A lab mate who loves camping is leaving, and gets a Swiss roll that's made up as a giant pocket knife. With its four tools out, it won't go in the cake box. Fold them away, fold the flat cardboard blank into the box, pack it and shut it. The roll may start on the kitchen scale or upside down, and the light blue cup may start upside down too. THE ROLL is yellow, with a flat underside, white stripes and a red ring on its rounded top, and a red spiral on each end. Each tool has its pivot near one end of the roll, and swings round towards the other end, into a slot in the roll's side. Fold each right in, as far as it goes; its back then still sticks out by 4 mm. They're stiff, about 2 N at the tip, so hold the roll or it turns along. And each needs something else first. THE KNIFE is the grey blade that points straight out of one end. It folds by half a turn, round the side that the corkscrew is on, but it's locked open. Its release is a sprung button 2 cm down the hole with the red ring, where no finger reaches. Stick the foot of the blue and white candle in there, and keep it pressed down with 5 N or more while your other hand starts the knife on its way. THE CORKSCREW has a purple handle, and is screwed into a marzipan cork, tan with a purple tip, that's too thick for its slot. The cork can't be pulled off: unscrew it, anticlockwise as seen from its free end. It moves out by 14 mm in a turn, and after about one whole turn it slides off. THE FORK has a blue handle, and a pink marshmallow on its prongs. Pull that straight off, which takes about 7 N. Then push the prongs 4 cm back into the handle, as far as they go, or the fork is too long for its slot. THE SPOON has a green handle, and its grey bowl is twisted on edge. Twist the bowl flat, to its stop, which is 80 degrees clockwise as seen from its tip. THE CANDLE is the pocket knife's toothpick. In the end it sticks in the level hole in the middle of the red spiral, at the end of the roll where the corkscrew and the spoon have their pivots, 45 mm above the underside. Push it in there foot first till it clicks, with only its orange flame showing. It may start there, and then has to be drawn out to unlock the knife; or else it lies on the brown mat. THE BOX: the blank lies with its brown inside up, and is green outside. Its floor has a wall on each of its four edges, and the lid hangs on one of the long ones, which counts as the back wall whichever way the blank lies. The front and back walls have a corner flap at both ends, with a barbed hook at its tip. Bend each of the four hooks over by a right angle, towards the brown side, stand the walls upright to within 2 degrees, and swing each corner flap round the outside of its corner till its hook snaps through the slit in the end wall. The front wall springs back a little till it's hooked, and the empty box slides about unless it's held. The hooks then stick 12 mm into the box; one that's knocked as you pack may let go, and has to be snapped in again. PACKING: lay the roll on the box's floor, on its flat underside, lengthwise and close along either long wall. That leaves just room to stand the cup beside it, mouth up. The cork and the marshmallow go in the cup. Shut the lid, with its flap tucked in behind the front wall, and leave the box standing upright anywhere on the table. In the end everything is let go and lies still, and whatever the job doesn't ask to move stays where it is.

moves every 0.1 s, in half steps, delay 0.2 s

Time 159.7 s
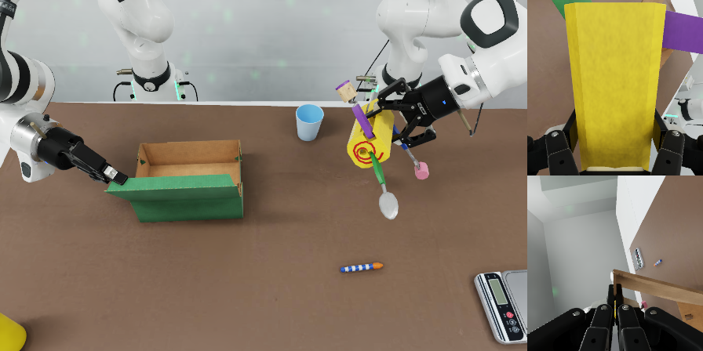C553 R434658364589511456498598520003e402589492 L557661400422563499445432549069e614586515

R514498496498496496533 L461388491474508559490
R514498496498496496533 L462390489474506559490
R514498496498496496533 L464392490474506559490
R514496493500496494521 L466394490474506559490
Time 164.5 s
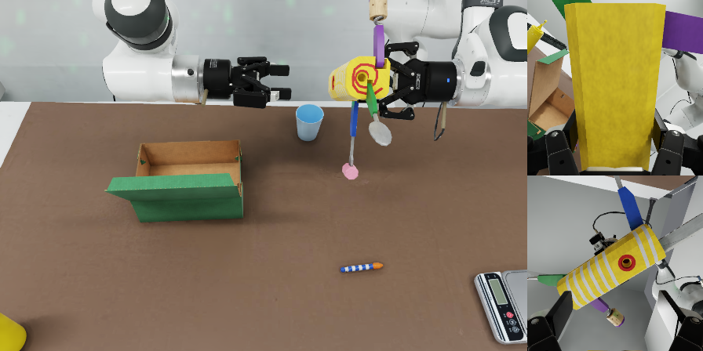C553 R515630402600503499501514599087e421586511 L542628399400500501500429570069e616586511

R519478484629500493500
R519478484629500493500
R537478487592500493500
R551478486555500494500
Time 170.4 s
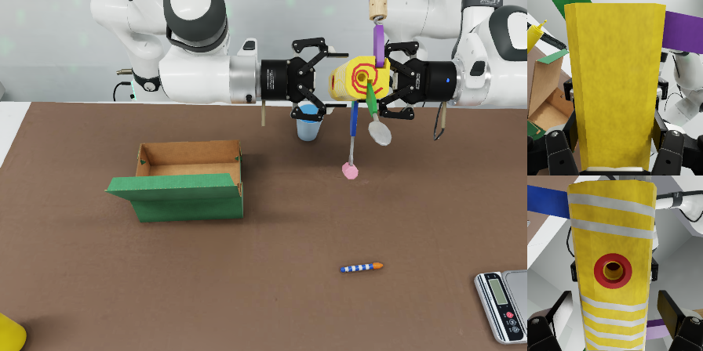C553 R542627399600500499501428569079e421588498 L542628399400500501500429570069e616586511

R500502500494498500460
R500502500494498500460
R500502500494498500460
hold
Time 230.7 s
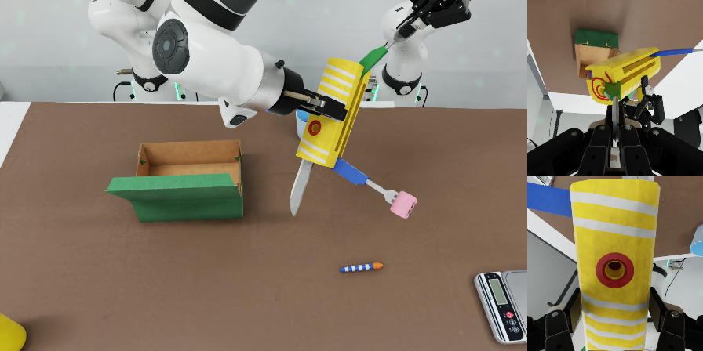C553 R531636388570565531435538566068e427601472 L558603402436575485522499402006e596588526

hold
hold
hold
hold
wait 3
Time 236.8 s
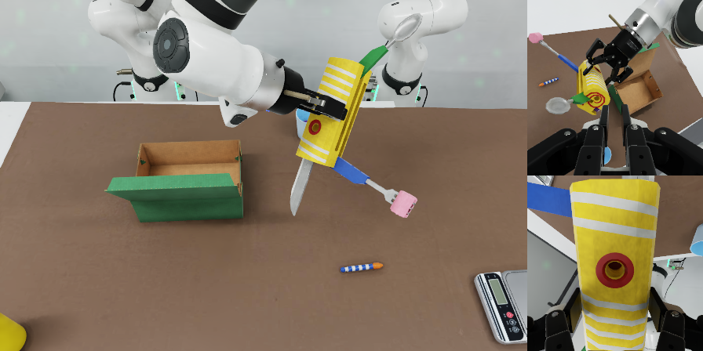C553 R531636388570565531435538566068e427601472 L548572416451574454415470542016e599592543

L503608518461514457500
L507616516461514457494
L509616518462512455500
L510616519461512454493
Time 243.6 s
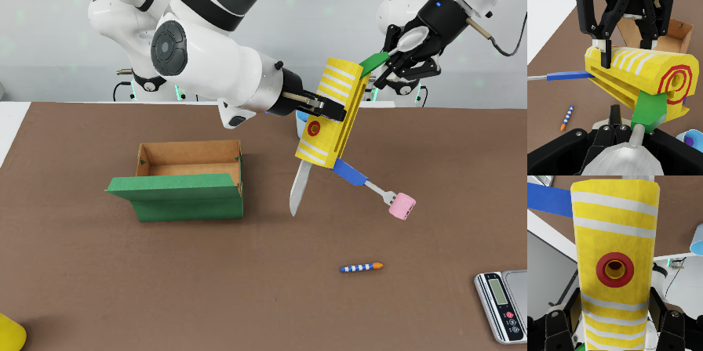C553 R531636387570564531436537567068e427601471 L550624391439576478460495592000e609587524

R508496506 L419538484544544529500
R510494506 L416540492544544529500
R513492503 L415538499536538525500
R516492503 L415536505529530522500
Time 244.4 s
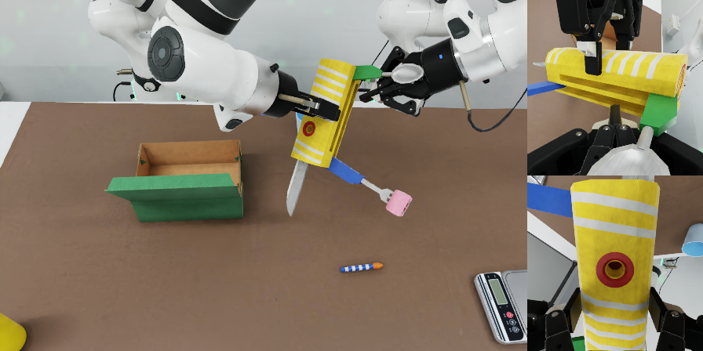C553 R528638389568564535433537564068e427601471 L545630390427566518488461591000e610588496

R526488491497510497490 L426518526509514511500
R527488489497510497490 L428518526509514511500
R527488489497510497490 L446510505506514508500
R527488489498510499490 L463500485503512505500
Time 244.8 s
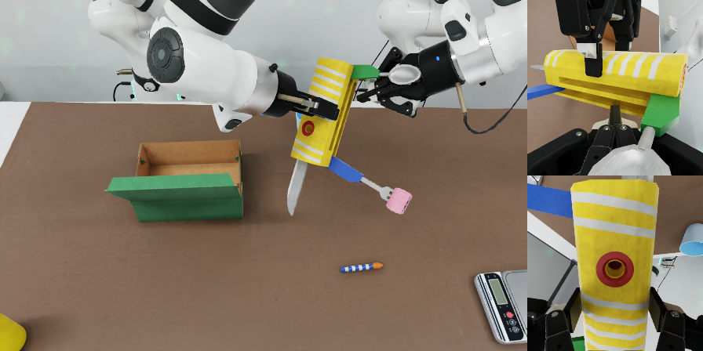C553 R528638390568564535432537563068e427601471 L544631390426565519488460591000e610588496

R527488489498512499490 L483488465500512503500
R527488489498512499490 L503476447497512500500
R524494494495510512490 L522464443499512502500
R517502501491508524490 L538454443499510502500
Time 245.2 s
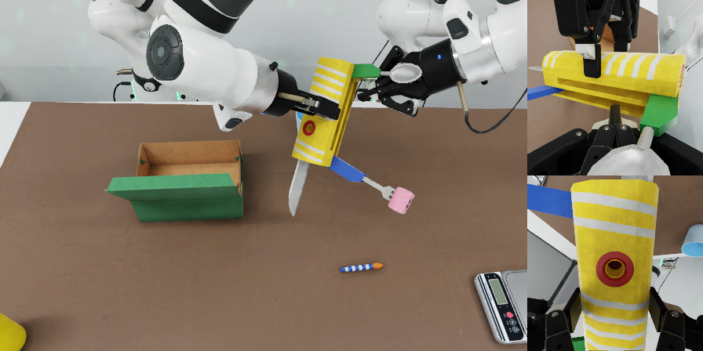C553 R529636389569564534433538563068e427601471 L544629390427565519489461591000e610589495

R509512505490504531490 L544452445500506503500
R503522503485502540490 L553448446
R497528500483502546490 L555444447
R494530498487500541490 L541454451
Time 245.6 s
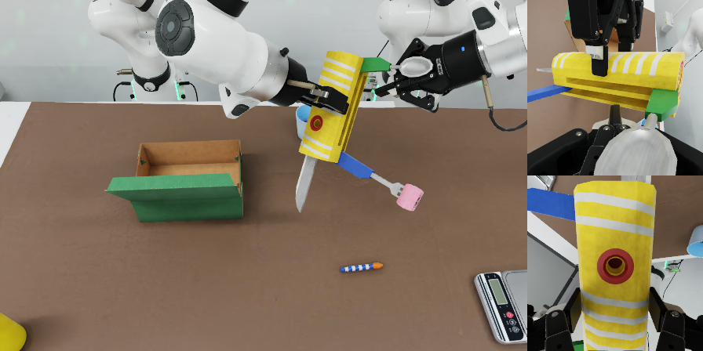C553 R531633388566569529433537564068e428601472 L551622386428566521492462592000e611590489

R492530494485500542490 L540452450
R489530491485502545490 L541452448
R490530487487502541490 L533458452
R495526488485502540490 L540462471498494512517
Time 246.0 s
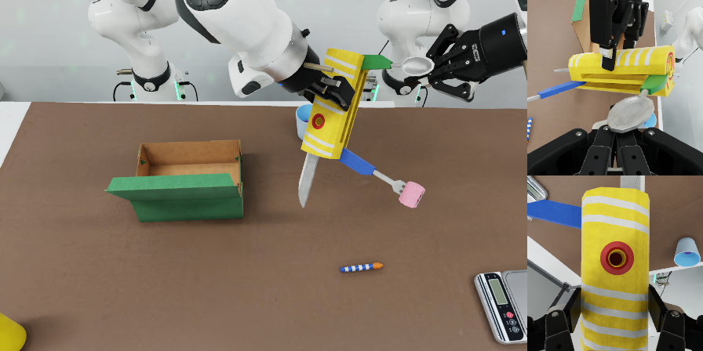C553 R531633390553581524427530561069e432602472 L561614383428566521492463593000e613592485

R495526488485502540490 L544466488491484516517
R493528489485502540490 L547468506488480524516
R495526488478474526490 L553472524482476527522
R498520480471446510490 L560486540480474527517
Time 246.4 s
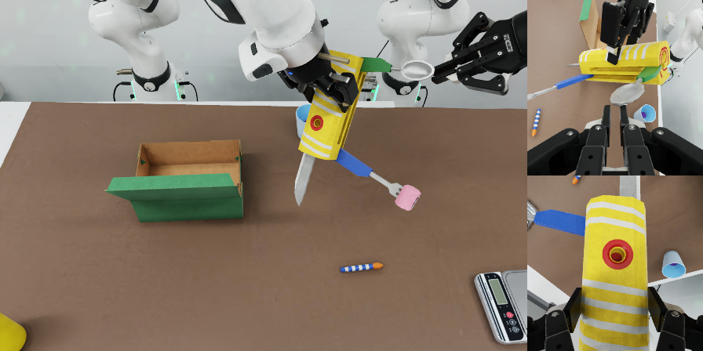C553 R530634390539590519422521559069e437606470 L569609381427566517489464593015e615592484

R495512475466424497490 L567502548480472527517
R489506473462410492490 L567512551478472529524
R487504476459404489490 L568520549479470532516
R488500480462406489490 L562522544480472530516
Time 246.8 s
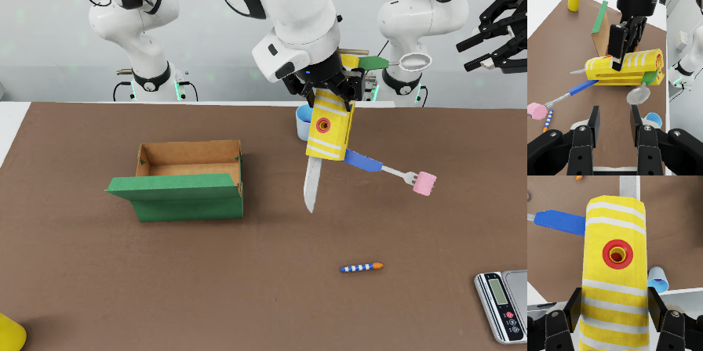C553 R532637391531593518409524532068e441610468 L580604387420560502480471594034e616588499

R487500481461398488490 L560536540477470530515
R487502481458390485490 L558546536476468532512
R488504480463406488490 L543544526477472528511
R490506481474442494490 L531562519477472528505
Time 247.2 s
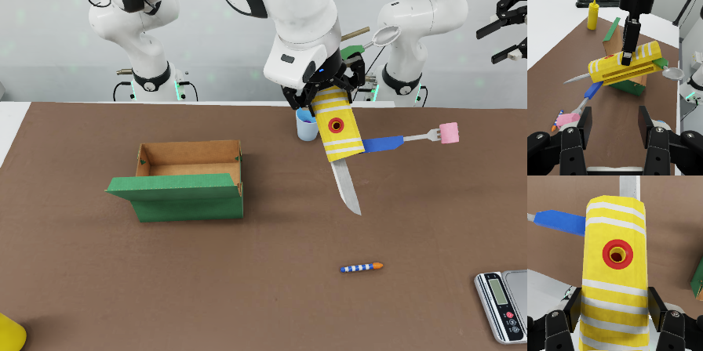C553 R531636391531594517409534478068e442611467 L592606394415551485470478593055e614586517

R491506479484472500490 L519574511478472526500
R493508481490490502490 L513580503478472526500
R494508482492496504490 L508564499483478520500e500512552
R493508481492498504490 L504538498522472529500e501508533
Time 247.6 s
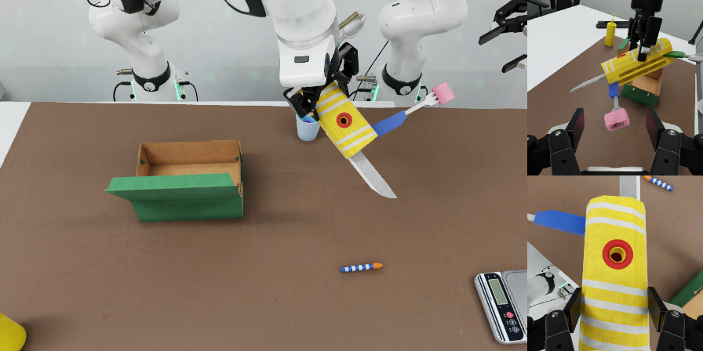C553 R531636391531594517423535447068e441611467 L598615399414540469460483590065e611587530

R491506479492500504490 L501510493562464541500
R491506479492500504490 L497492487592458552500
R491506479492500504490 L497488482606454558500
R491506479492502504490 L498490480611452557500
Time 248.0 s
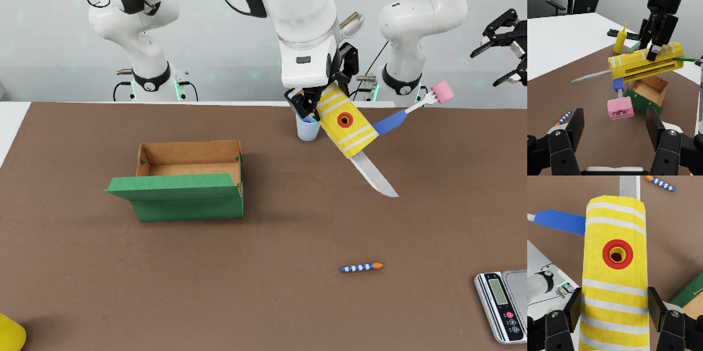C553 R531636391531594518424535446068e441611467 L599622401414534463451465580066e610589535

R491506479493502505490 L500492482613452558500
R491506479493502505490 L499492483614452560500
R490506481493502505490 L499492483616452561500
R491506482493502505490 L482498477582466545500
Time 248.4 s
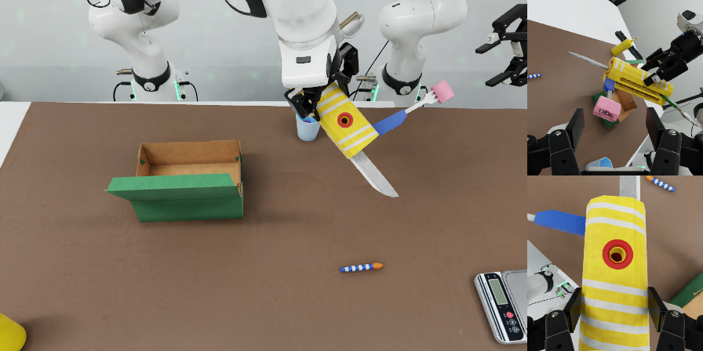C553 R531636391531594518424535446068e441611467 L599622400414534462453418532066e609589535

R491506482493502505490 L469502474545480530500
R491506482493502505490 L462506471519490518500
R491506482493502505490 L472506471508494512500
R491506482493502505490 L478506471505494509500
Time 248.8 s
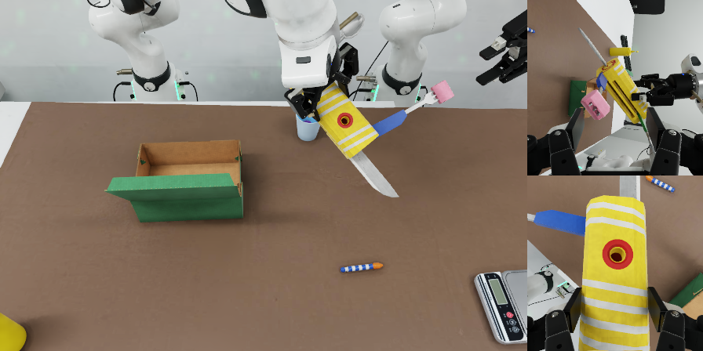C553 R531636391531594518424535446068e441611467 L597622400414534462467406490066e607589535

R493504484495502503490 L480502470502494510500
R497502487 L482502469501494508500
R501500490 L480502468501494508500
R501500493 L479502469501494508500
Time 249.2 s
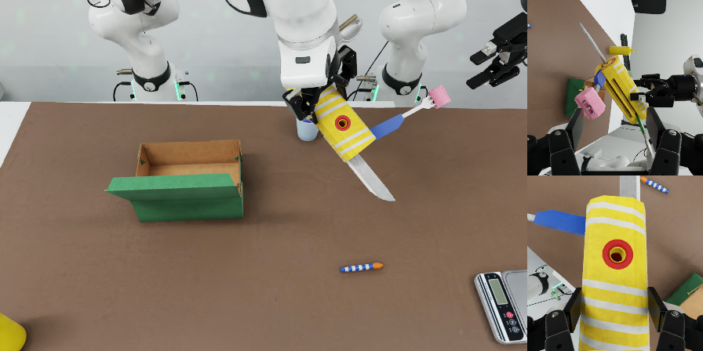C553 R530637389529595516423532445068e441611467 L593623399414534462468406488066e607589535

R502500494 L479502469501496508500
R501500496 L480502470501496508500
R501500496 L485500472501496508500
R501500496 L489498473501496508500
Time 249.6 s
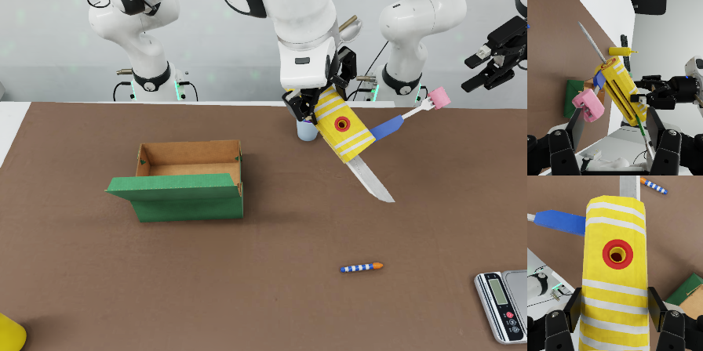C553 R530637389528595515423532445068e441611466 L591624397414534462468406488066e606589535

R501500496 L492498472501496508500
R501500496 L493496474501496508500
R501500496 L493496474501496508500
L493496474501496508500
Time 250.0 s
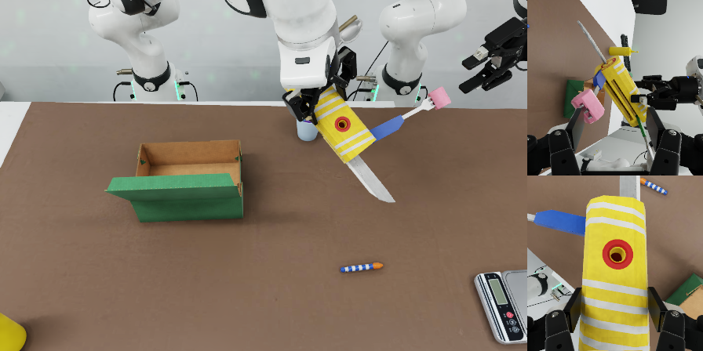C553 R530637389529595515423532445068e441611466 L590625397414534462468406488066e606589534

L493496474501496508500
L493496474501496508500
L494500476502496507500
L496502483500498506500
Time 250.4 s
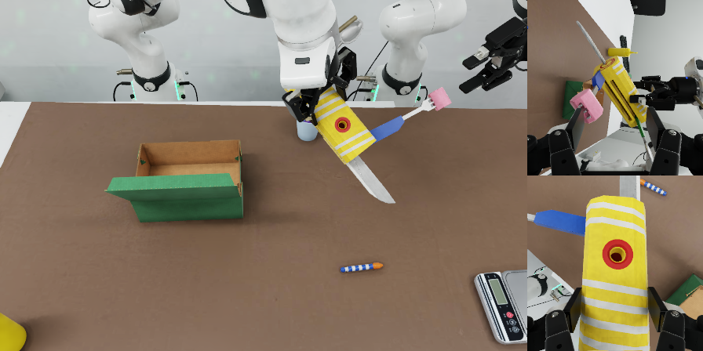C553 R530637388529595515423532445068e441611466 L590624396414533461469406488066e606589534

L499502489
L502500494
L504498495
L503498497
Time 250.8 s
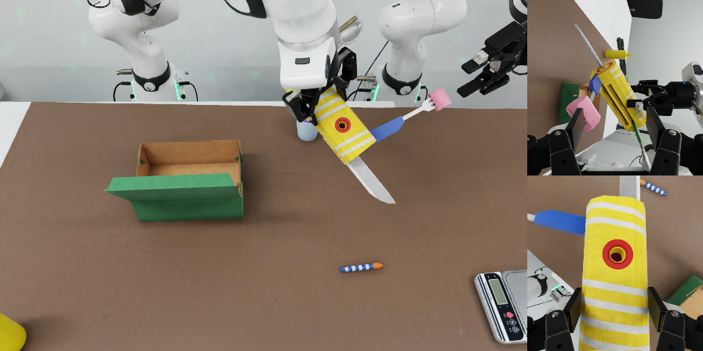C553 R530637388529595515423532445068e441611466 L589625394414531460472405487066e607588533

L503498497
L503498497
L503498497
L503498497
L503498497
L504498498
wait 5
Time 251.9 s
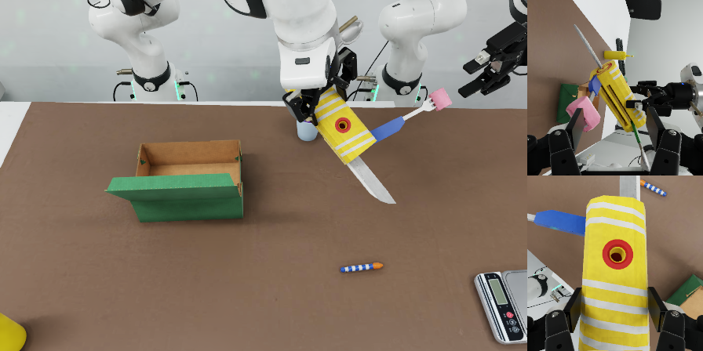C553 R530637388529595515422532446068e441611466 L589624394414531460472405487066e607588533

R517524501493486496490
R534548500488474493490
R534552500487474494490
R535570506484468494490
R535574508481464495490
R524560509484470494490
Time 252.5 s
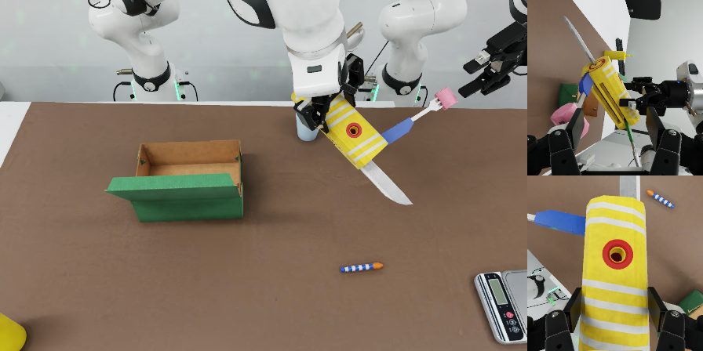C553 R536642387532594513429533438068e442611466 L589624394414531460472405487066e607588533

R522562514483468496490
R521564515480464496490
R511550515483470499490
R516558516481468497490
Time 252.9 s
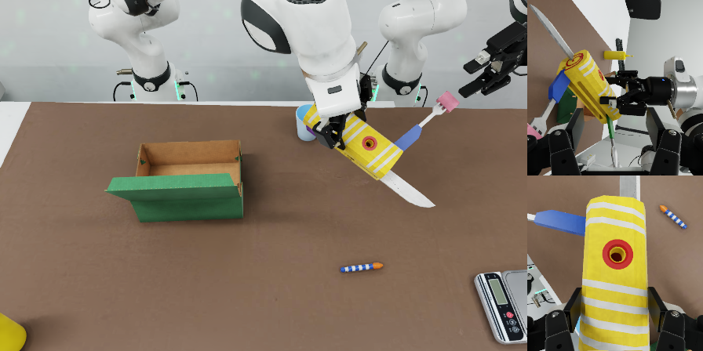C553 R543651386535593510440531426068e442611467 L589624394414531460472405487066e607588533

R521564515480464496490
R515554513481470497490
R520562514481468497490
R525570511477464496490
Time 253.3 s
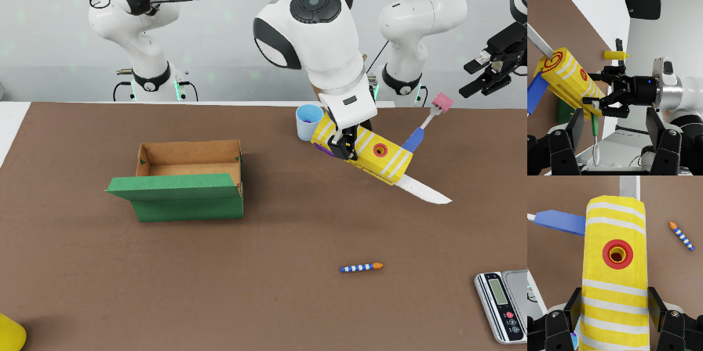C553 R549659386537592508454526415068e442611467 L589624394414531460472405487066e607588533

R519558508481470497490
R526568506480468496490
R532574506480466496490
R526562503481470497490
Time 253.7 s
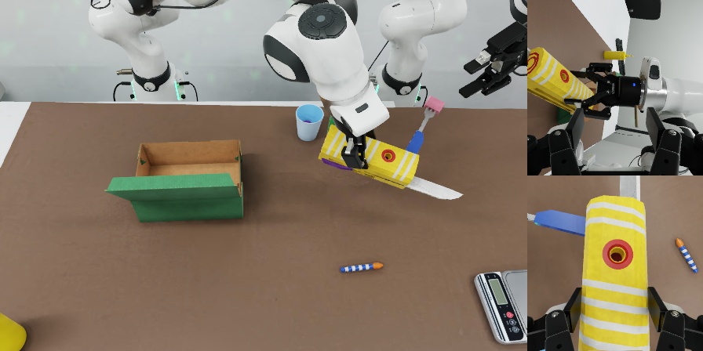C553 R555667387539592505468519407068e443611467 L589624394414531460472405487066e607588533

R530570504480468496490
R534574503477466496490
R526562503481472497490
R530570504478470498490
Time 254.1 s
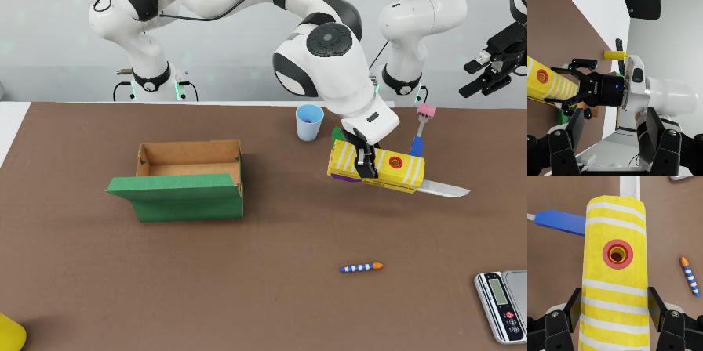C553 R561676387542591503482511402068e445614466 L589624394414531460472405487066e607588533

R536574504477466496490
R527560502481470497490
R525568505483472499490
R522574502483474499490
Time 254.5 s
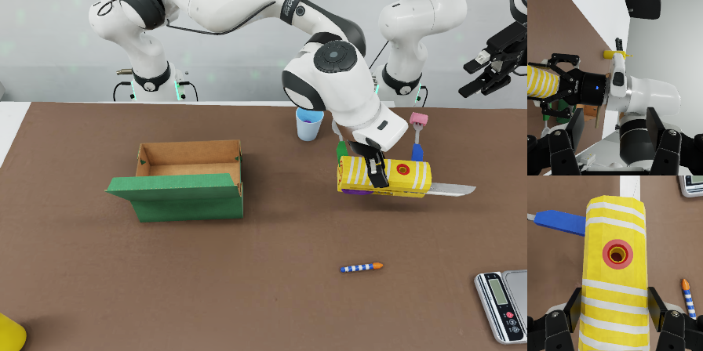C553 R567685386544590500497502400068e447617464 L589624394414530460472405487066e607588533

R516578500486480498490
R509582502490486499490
R499584504494490500490
R493580505496494502490
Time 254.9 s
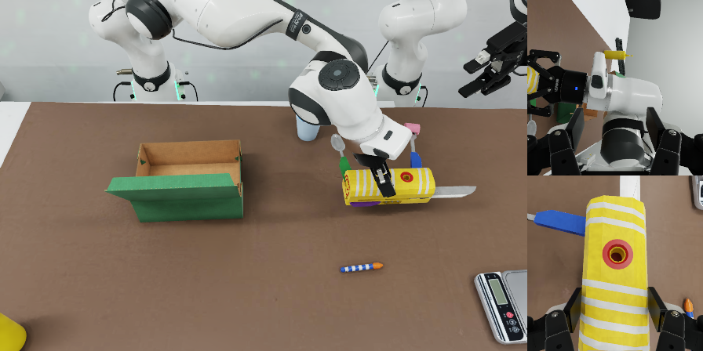C553 R571694386546589499507495400068e449621462 L589624394414530460472405487066e607588533

R489564507496494502490
R489550507495496503490
R486540507495496503490
R486534507495496503490
